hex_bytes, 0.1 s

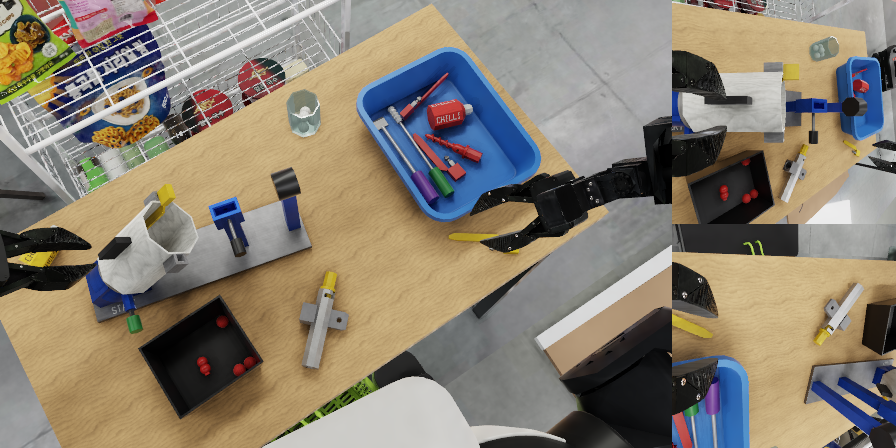R 233 974 347, -67 74 -1, -35 -30 89, 42. L -352 867 264, 67 69 26, 36 1 -93, 26. Camera 1077, 0 94 34, 100 0 0

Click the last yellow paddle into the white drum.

6CD7817947E1886932893800800800800800800B3B
